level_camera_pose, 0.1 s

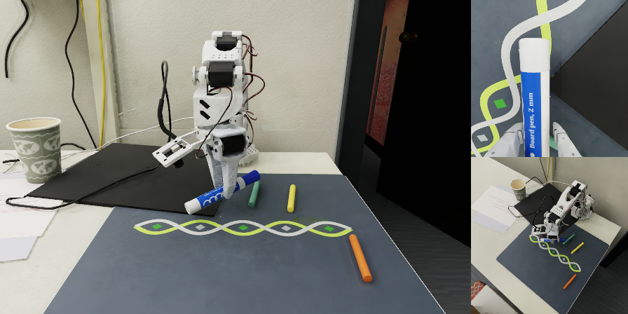R -12 215 442, 2 100 -4, -52 5 85, 16. Camera 264, 0 35 94, 100 -1 0
R497554361502600496448505585016

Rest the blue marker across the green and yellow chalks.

R501554363502600499455501590001
